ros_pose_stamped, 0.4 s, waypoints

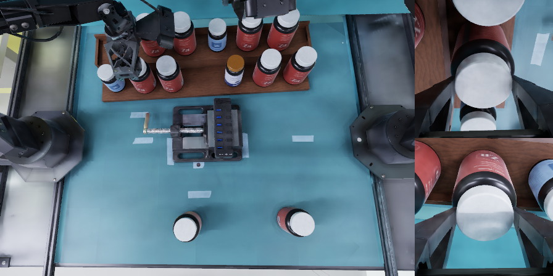R 287 -92 172, 0 -1 -100, -13 99 -1, 47. L 184 200 126, -1 2 -100, -100 -7 1, 47. Camera -133 4 676, 22 3 -97, -1 -100 -3
right_pose: {position: {x: 0.2867, y: -0.0922, z: 0.1721}, orientation: {x: 0.064, y: -0.998, z: 0.005, w: 0.002}}
right_gripper: {position: 0.0471}
left_pose: {position: {x: 0.1845, y: 0.1996, z: 0.1258}, orientation: {x: -0.733, y: 0.680, z: 0.009, w: 0.003}}
left_gripper: {position: 0.0470}

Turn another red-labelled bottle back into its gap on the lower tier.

right_pose: {position: {x: 0.2875, y: -0.0935, z: 0.1706}, orientation: {x: 0.065, y: -0.998, z: 0.005, w: 0.007}}
right_gripper: {position: 0.0662}
left_pose: {position: {x: 0.1847, y: 0.1986, z: 0.1241}, orientation: {x: -0.735, y: 0.678, z: 0.008, w: 0.003}}
left_gripper: {position: 0.0659}
